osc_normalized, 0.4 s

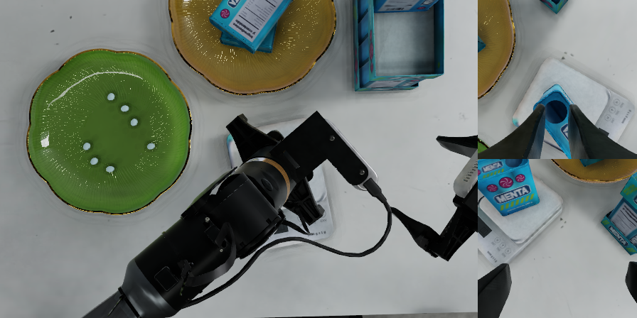R 258 -241 158, 36 53 -77, 81 -59 -2, 99. L 293 -76 156, 21 -27 -94, -79 -62 0, 19. Camera 288 -29 805, 0 2 -100, -4 -100 -2

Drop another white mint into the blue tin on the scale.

[0.000, 0.000, 0.000, 0.000, 0.000, 0.000, -1.00, 0.049, 0.290, 0.061, 0.064, 0.068, 0.098, 0.60]
